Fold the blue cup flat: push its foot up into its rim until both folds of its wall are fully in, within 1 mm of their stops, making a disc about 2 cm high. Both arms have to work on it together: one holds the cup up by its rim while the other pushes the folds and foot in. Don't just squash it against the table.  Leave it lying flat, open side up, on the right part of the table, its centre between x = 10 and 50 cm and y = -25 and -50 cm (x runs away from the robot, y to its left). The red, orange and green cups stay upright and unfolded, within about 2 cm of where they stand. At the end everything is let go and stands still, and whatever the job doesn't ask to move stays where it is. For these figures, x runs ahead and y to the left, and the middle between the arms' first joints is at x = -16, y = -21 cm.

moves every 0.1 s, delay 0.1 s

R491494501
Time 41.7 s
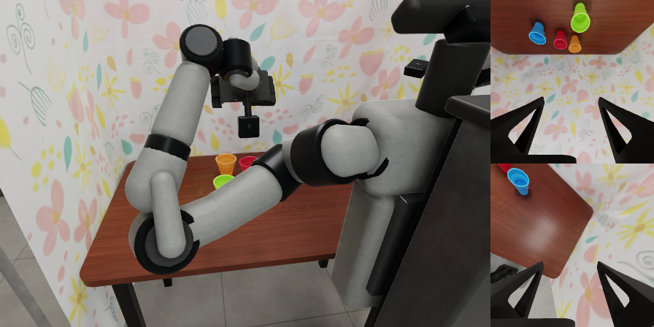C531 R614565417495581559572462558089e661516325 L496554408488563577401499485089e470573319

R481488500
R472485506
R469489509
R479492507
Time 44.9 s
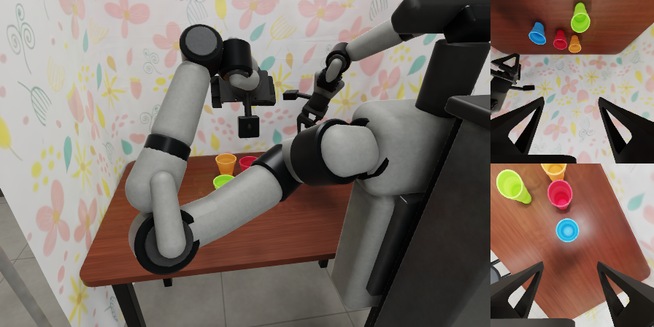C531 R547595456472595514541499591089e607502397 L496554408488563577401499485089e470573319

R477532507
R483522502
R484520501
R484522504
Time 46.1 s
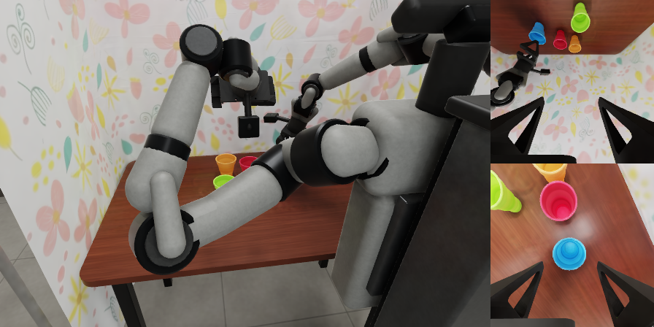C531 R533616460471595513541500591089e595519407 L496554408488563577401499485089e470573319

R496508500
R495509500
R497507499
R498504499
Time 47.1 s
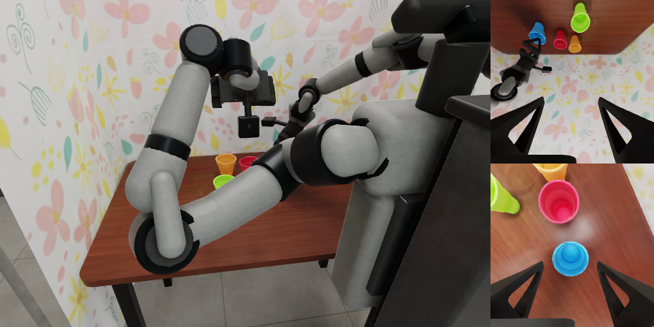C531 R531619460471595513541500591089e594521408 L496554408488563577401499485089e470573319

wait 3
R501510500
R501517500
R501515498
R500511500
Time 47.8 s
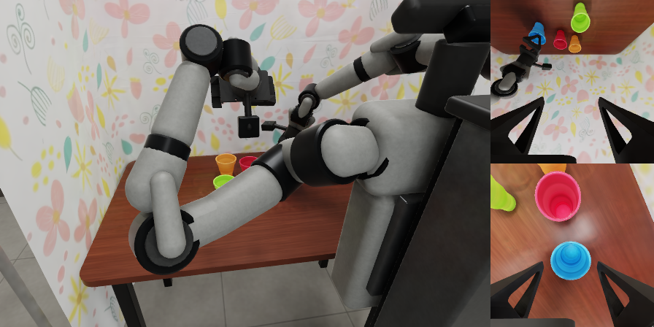C531 R532624460471595513540500591089e593523409 L496554408488563577401499485089e470573319

R500510502
R501511501
R501509500
R499506501
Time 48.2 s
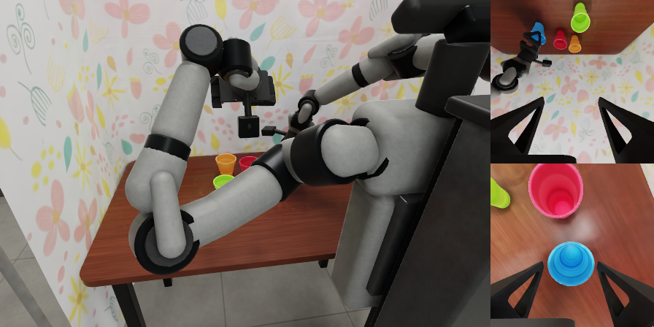C531 R532628460471595513540500591089e593526410 L496554408488563577401499485089e470573319

R500507501
R501508501
R501507501
R500503502
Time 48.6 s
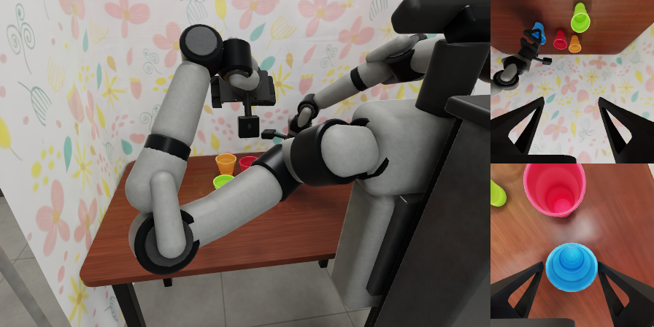C531 R532631460471595513540500591089e592528410 L496554408488563577401499485089e470573319

hold
hold
hold
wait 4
R500500500500500500460 L500501503501501496460
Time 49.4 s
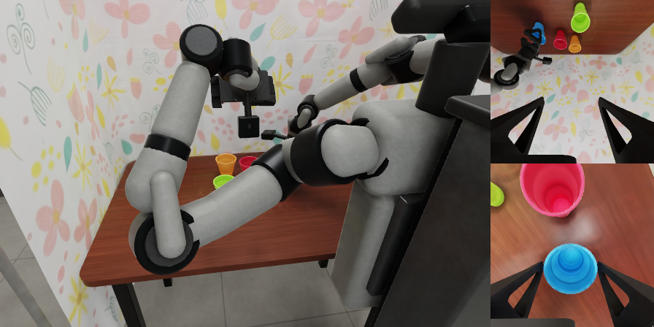C531 R532631460471595513541500591089e592529410 L496554408488563577401499485089e470573319

R500500500500500500460 L500502507502503492460
R500500499500500500460 L500503510504504489460
R500500499500500500460 L501502510505504488460e505509495
R500495499500500500460 L501505510505504487461e506510493
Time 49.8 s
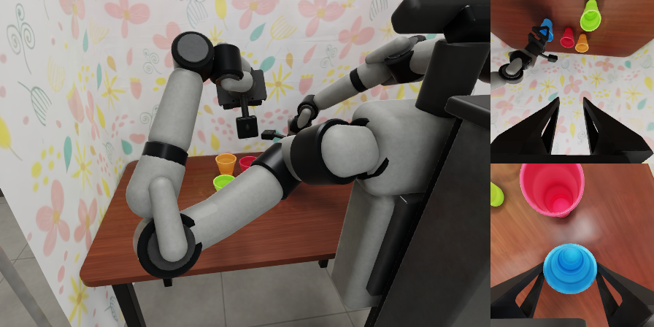C531 R532631460471595513541500591078e592528410 L497554412502560580401514492022e472577319

R500490500 L500509511504504485478
R499484499498500501490 L500511511504504484500
R498481497496500503490 L501510510505505485500
R497479495491501507490 L502509510506505485500
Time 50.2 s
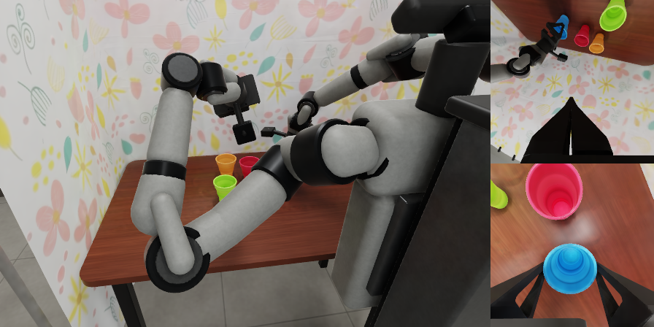C531 R531627460470595513540500592078e593527410 L497559416517555582405532498000e474583318

R496479493487502510490 L502510509505505485500
R496478493486503511490 L503511508505505485500e513520499
R496478492486503511490 L503512508506505485500e514520499
R494477491485502511490 L503515508505505484500
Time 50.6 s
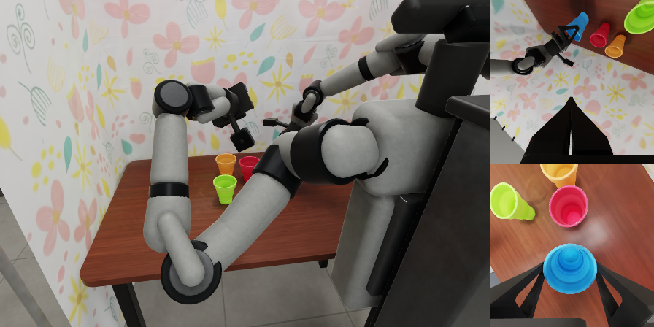C531 R529620458457590498541521589078e597524410 L498563420534544583415551508000e479591319

R493477491485502511490 L503515507505504484500
R492477491485502512490 L503513507505504485500
R493476492485503512490 L504512506505505485500
R494477492485503512490 L503512506506505485500
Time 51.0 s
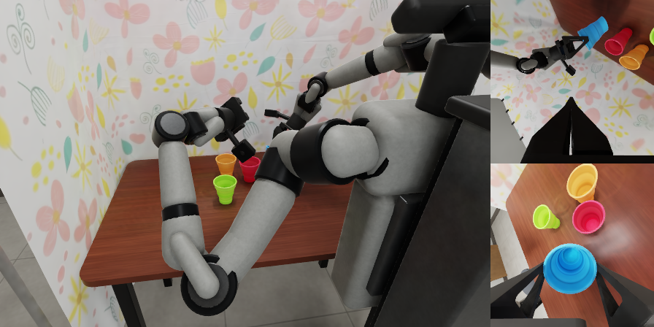C531 R525611453443580481536545582078e600523410 L500570423548530583429569517000e486601320

R493476491485502512490 L501511506506505484500
R493474491485502512490 L502510506505505484500
R493473492485503512490 L502509505505505485500
R493471492485503512490 L503508505506505485500
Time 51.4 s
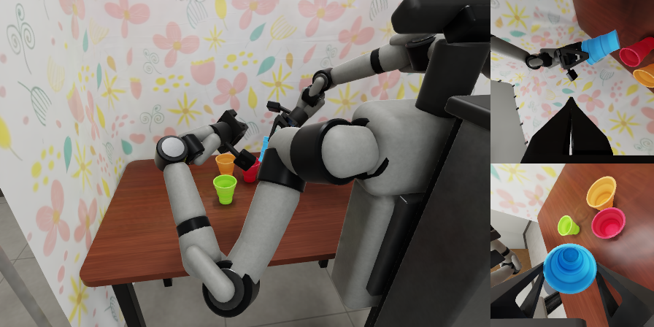C531 R521601449431565468529566570078e603523411 L501575426559512580447581526000e494608325

R494470493485502512490 L502508505506504484500
R495468494485502512490 L503506505505504484500e511507503
R496469495485503512490 L503504504505505485500e506504501
R498480498490502507490 L501504502502503492500
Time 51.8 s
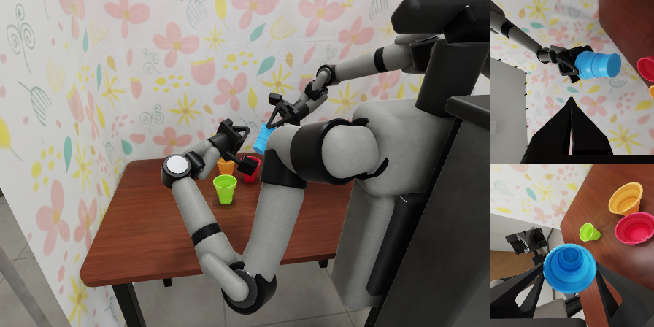C531 R518590446421545458518582554078e605524411 L502578428565492576469588536000e501613329

R499482499492501506490 L500504502501502493500
R498479498492501507490 L502501502503503492500
R498478497492501507490 L502502502503503492500
R500485499494501505490e508504502 L501500501502501495500
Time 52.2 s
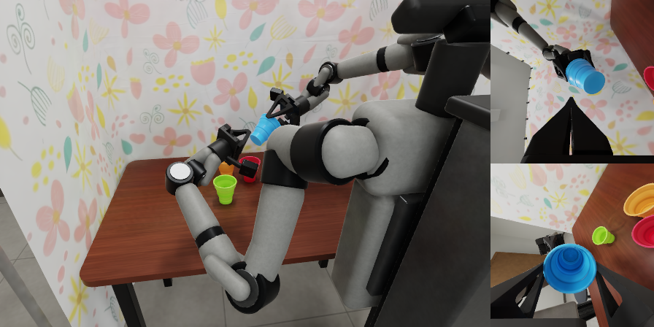C531 R517583445417533455512589544078e607524412 L503580428566483573480590539000e503614330

R500487499495501504490e508505503 L501499501502501496500
R502491499495501503490 L501499501501501496500
R502492498496500503490 L501500501501501496500
R500491499497500503490 L501500501501501497500
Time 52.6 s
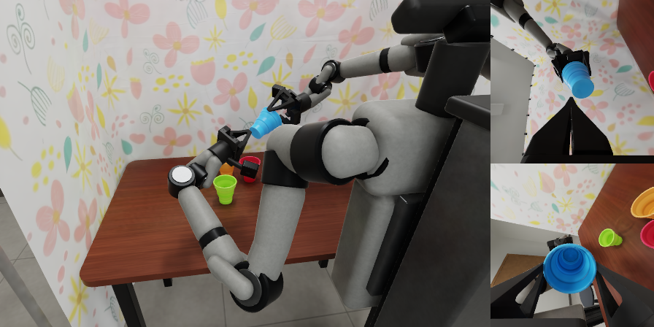C531 R517579445414526455508592539078e609526412 L503580429566478572485590541000e505615331

R499489498497500503490 L501499501501501497500
R500490498496500503490 L501498501502501497500
R500489499496500503490 L500498501502501497500
R500490499497500503490 L500499501501501497500
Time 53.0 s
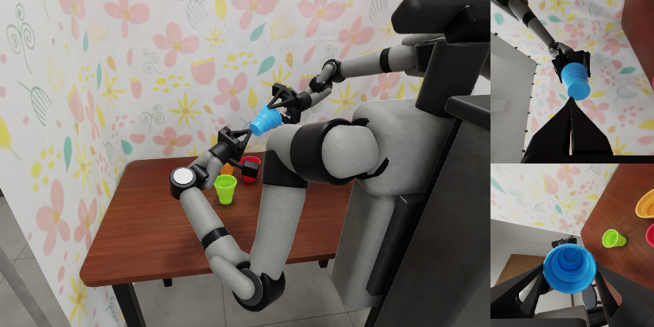C531 R517577445414524455506593536078e609526412 L503580429566475571489590542000e505616332

R500493499498500502490
R500494499e504503502
R501495499e504503502
R502498499
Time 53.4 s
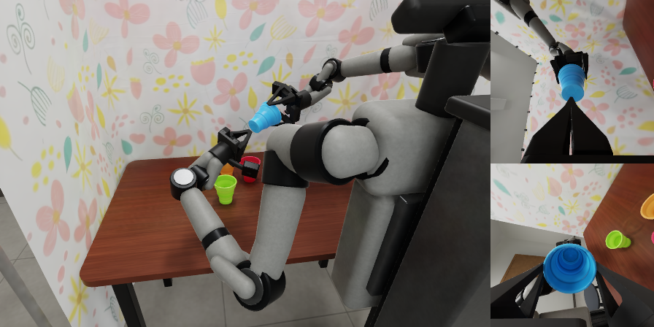C531 R517574445413521455504594535078e609526413 L503580429566474571490590542000e506616332

hold
R501499498
hold
hold
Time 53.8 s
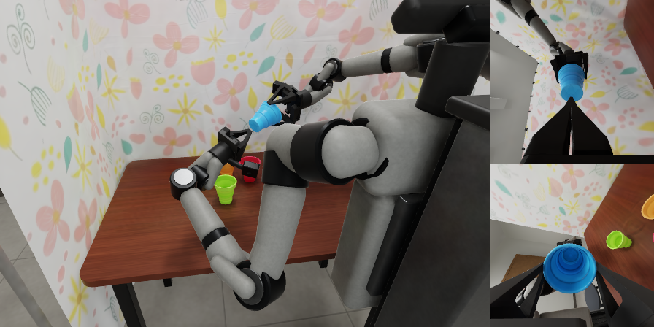C531 R517574445413520455504594534078e610526413 L503580429566473570491590543000e506616332

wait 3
L502499504
L504497508
L506496510
L506497511
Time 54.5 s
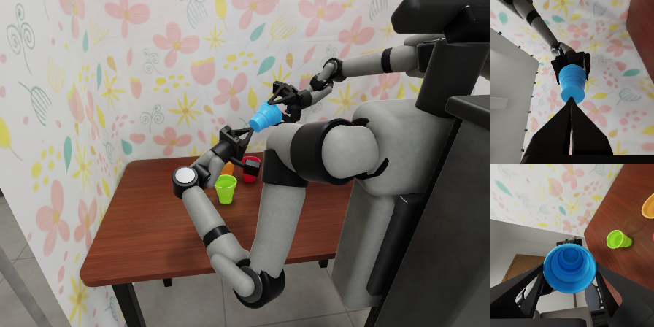C531 R517574445413520454504594534078e610526413 L505579431567472569492590543000e506616334

L508497512
L510495512
L511496512
R497500498 L510495512
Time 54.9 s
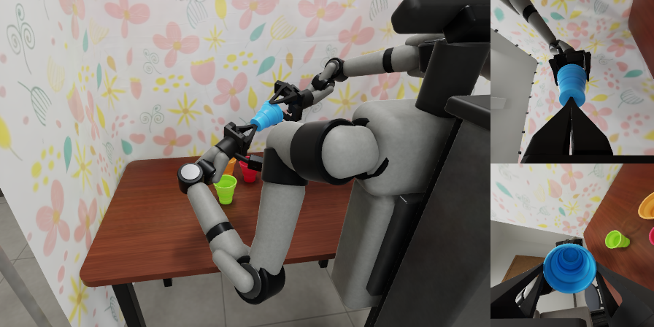C531 R519574447412521456505594534078e611526413 L508578435566472570493590543000e506616336

R494500494 L510493510
R492501491499497501490 L511492509
R491501488499496501490 L512492509
R489501486498496501490 L513492508
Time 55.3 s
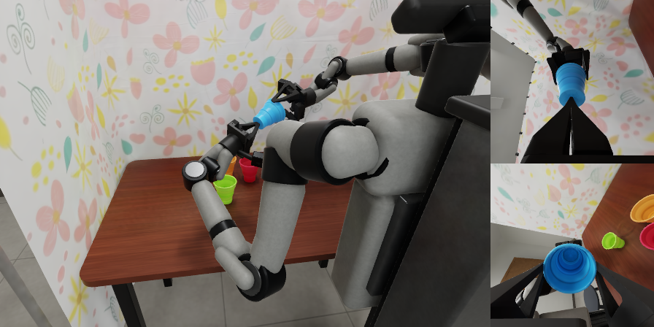C531 R521573450411521459506593535078e612526413 L510578439565473571493591542000e507616337

R487501483498495501490 L514491508
R486502481498494501490 L515489508501502502500
R485501479498494501490 L515489508502502502500
R484501478497494501490 L515489508502502502500e505501513
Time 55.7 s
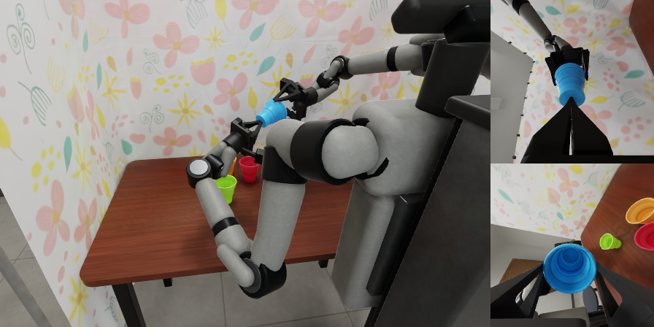C531 R522574451411522460507593536078e612526412 L512578441565473571492591541000e507617339

R484502479498494501490 L515488508e506501512
R484502479498494501490 L512490508
R487502482498495500490 L511491507
R489502484498496500490 L512493509
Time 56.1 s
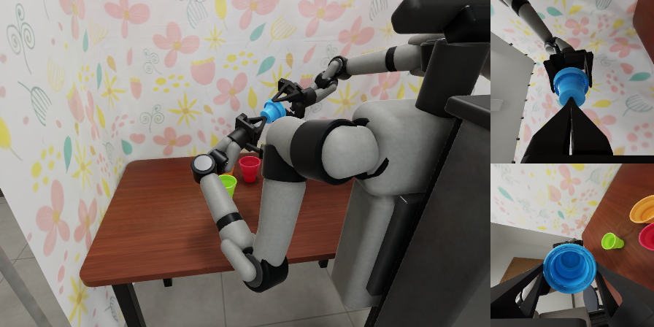C531 R521573450411521459506593535078e612526413 L515576444566473570493590542000e509617342

R488502483498495500490 L510493507
R485502480498494501490 L510492506
R484502478497494501490 L511491506
R483502478497494501490 L511491506
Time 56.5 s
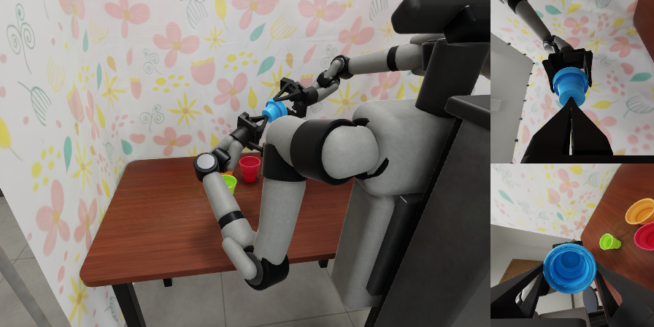C531 R522573452411522461507593536078e612526412 L516575446565473571493591542000e509617343

R483503477498493501490 L511491506
R483503477498493501490 L511491506e507501510
R482502477497493501490 L511491506e508501511
R483502477497494501490 L508492505
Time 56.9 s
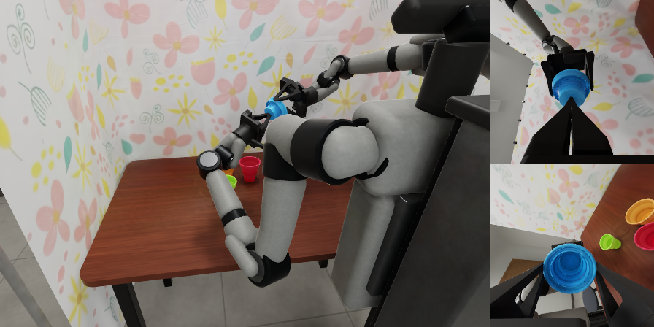C531 R521573451411522460507593536078e612526412 L519574448566473570493591542000e510617345

R486502480497495501490 L506494503
R491502485498496500490 L503497502
R490502485498496500490 L503497501
R490503485498496500490 L503497501
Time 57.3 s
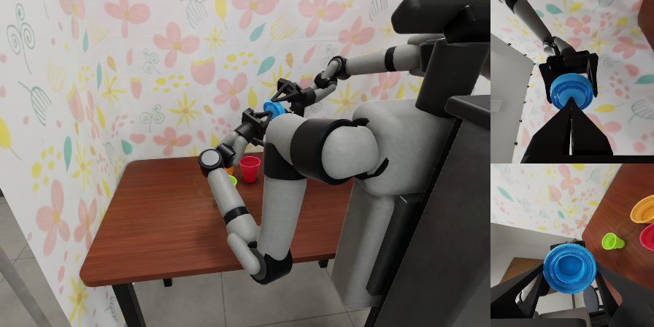C531 R520573449412521458506593535078e611526413 L520573448566472570493590543000e511617347

R491503485498496500490 L503497502
R491502485498496500490 L503497502
R490502485498496500490 L503497501
R490503485498496501490 L503497501
R497509491501496498490 L499499498500500502540
R503515497504496494490 L495500493500500502540
R510524504509497489490 L489501487501500501540
R517528512511500486490 L486502483501500500540
R522526519512502487490 L486507485500499501540
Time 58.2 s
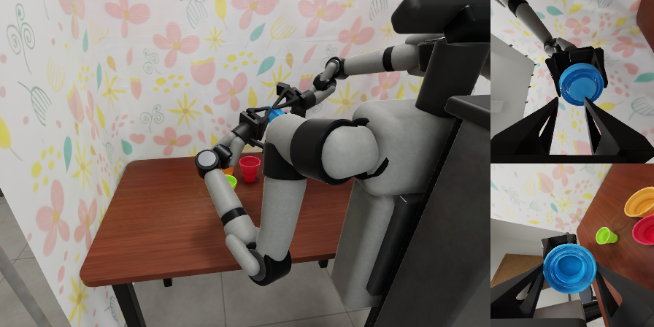C531 R522580448416532456513590541078e610525412 L517573445566472570492590544050e510617346

R522522522513502489490 L488509487499500500532
R520520520511502491490 L490507490499500500516
R521521520510502491490 L491506492499500501505
R522523520510501491490 L493505493
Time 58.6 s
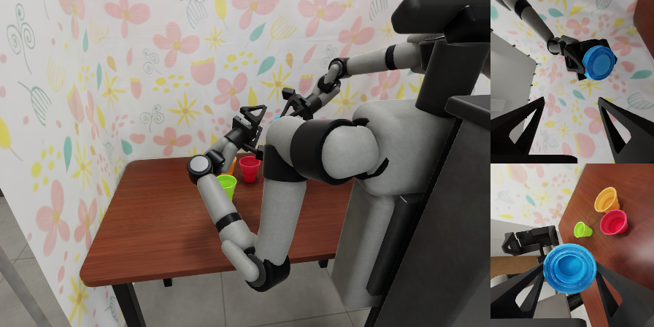C531 R531591455423552464528579555078e611524412 L512575441566472569492589544088e509617342

R523525521511501491490 L493504493
R514515514507501494490 L496504495e495499491
R514515513506502494490 L498504498e495499492
R519522517508502492490 L499503499
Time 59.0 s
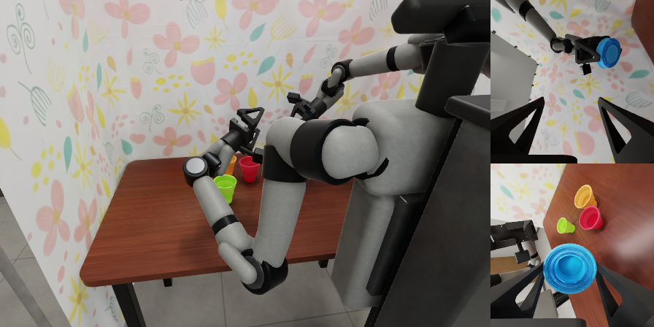C531 R538598461428563471536570562078e611525412 L511576439567472569492589544088e508617341

R524527520510501491490 L499502499
R517519514507501494490 L499502500
R515519513507501494490 L499502500
R518524516509501492490
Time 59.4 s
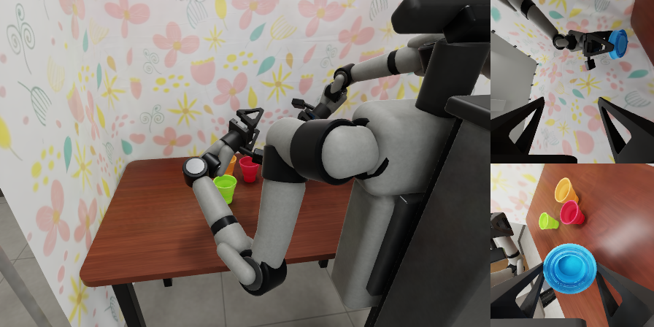C531 R546606466435573479544558569078e611526412 L511576439567473569492590544088e507617340

R522529518509501491490
R515520513506501494490
R513520512507501494490
R515524514509500492490
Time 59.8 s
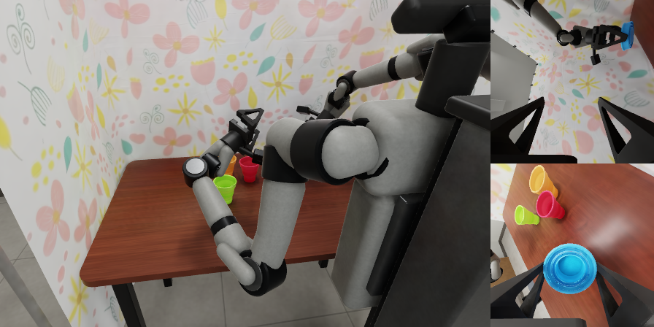C531 R554616472443581488551546573078e612529413 L511576439567473569492590543088e507617340

R519529515510500491490
R512520510506500494490
R510520510507501494490
R513525513510501491490
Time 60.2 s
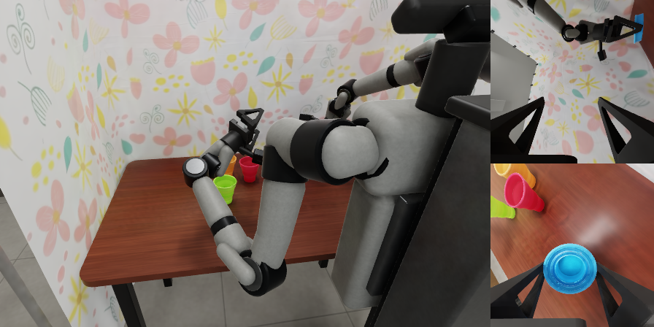C531 R560625477452588497556533576078e612533413 L511576439567473569491590543088e507617340

R515528512510500490490
R512528509509500491490
R509523510509500492490
R507519508508500493490
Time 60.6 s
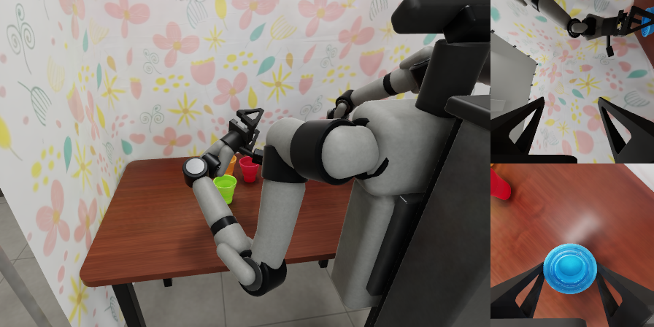C531 R566635480464593508559517579078e611536414 L511576439567473569491590543088e507617340

R504513506506500495490
R501511505504500496490
R500510505504500497490
R500510503504500498490
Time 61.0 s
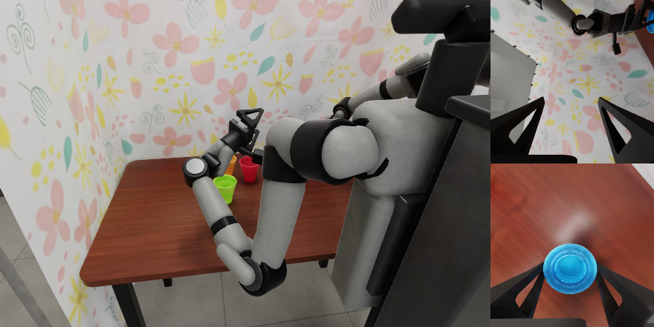C531 R568641482471595515561506579078e609539414 L511576439567473569491590543088e507617340

R501509503503500498490
R500507503
R500506503502499498490
R500505503503499498490
